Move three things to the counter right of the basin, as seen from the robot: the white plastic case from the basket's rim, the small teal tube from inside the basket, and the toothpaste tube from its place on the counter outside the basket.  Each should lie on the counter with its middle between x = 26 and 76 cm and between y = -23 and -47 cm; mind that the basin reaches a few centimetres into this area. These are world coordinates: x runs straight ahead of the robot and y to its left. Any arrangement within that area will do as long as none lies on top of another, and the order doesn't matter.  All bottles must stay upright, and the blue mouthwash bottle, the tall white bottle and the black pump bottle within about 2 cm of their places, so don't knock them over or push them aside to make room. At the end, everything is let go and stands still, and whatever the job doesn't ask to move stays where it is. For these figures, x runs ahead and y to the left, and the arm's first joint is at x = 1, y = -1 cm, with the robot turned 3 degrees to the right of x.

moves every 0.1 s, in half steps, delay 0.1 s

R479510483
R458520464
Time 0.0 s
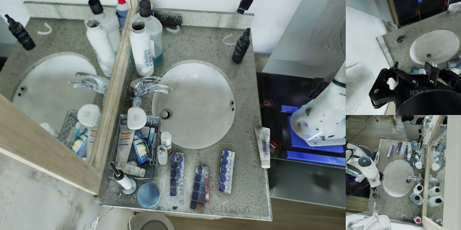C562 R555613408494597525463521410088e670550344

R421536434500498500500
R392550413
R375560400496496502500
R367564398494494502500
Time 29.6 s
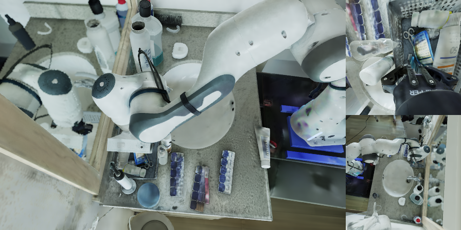C562 R480694324524597497404524513016e574582342

R494504500
R494500500
R494498500
R494498500
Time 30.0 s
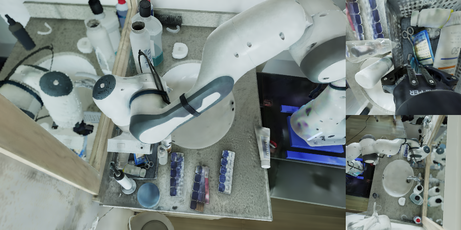C562 R480695324523597497404523514016e574583342

R494498500
R494498500
R496498500
hold
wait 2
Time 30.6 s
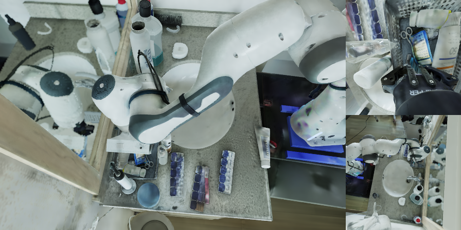C562 R479695324523597497404523514016e574583341

hold
hold
R502500500498500498484
R502500500500500498484
R502500500500500498488
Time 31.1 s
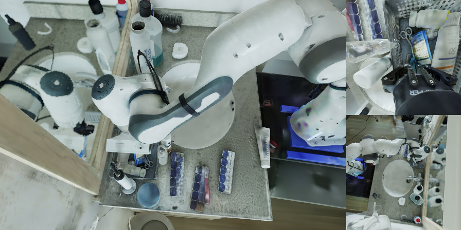C562 R479695324523597497404523514010e574583341

R504500500500500498493
R504500500500500498493
R502500500498500500493
hold
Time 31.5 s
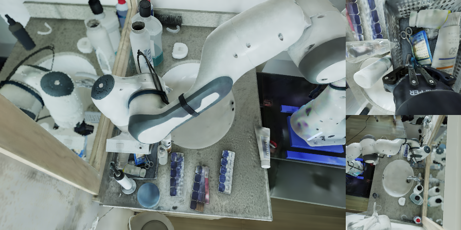C562 R479695324523597497404523514008e574584342

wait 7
R502500496
R502500496
R502500496
R502500496
R502500496
R502500496
R502500496
R502500496
hold
hold
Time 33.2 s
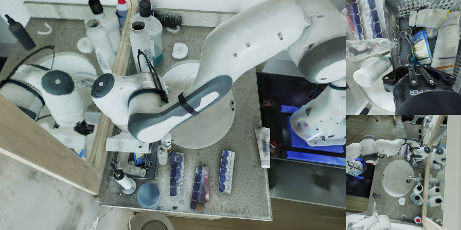C562 R479695324523597497404523513007e574584342

hold
hold
hold
R504482504
R506462506
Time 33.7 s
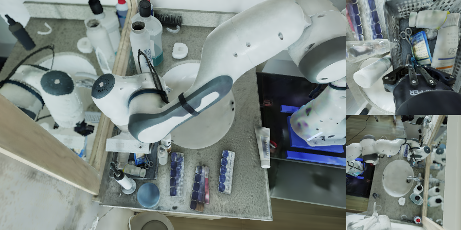C562 R479695324523597496404523513007e574583342

R506436508
R506414510
R511396513
R513388515
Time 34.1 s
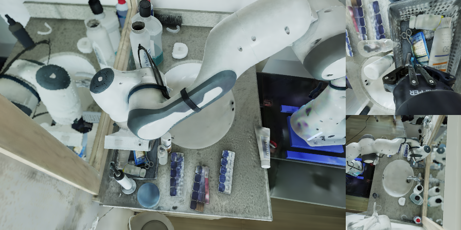C562 R479690324522598496403522513007e575581342

R529388527
R542392538
R567396559
R589398574502498496493
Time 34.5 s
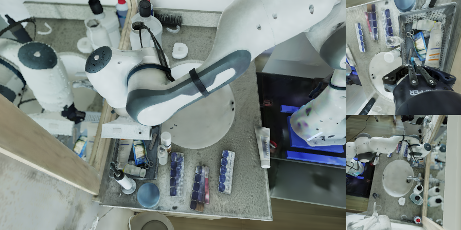C562 R481674327521598496403522513007e581573344

R610394591
R623388602
R631390614504498496493
R634396624
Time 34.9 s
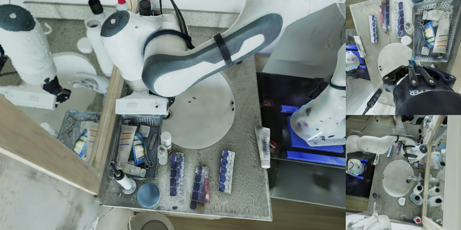C562 R493660339522597496403523512007e594562348

R632412636504496498493
R627428646504494498494
R619448658506494498494
R613462663506494498494
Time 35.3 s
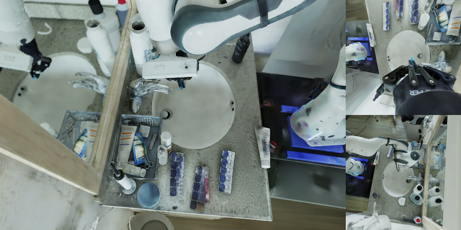C562 R511648358523597495403523511007e611552352

R604478667506494498494
R598486669506494498494
R590502670506494498494
R582514670508496500494
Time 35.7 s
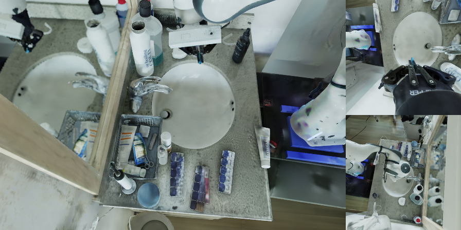C562 R526647382524597495403524508007e621548356

R574532668508496500494
R570544663508496500494
R567556659508496498494
R563566657506496498494
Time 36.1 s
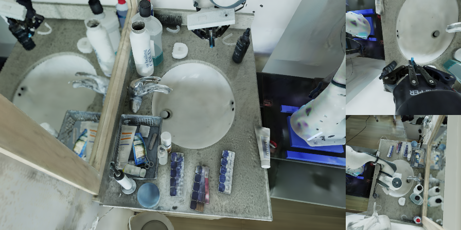C562 R537652403523597495403524508007e625548359

R551568647506496498494
R544566636508496496494
R529566609508496494494
R516568585508496494494
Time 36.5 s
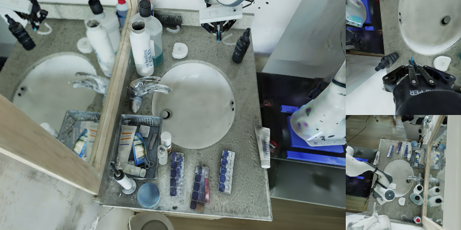C562 R548663423522597495403522507007e623549364

R503580558508496494494
R496590542508498496494
R493592532506498496494
R493590528506498496494
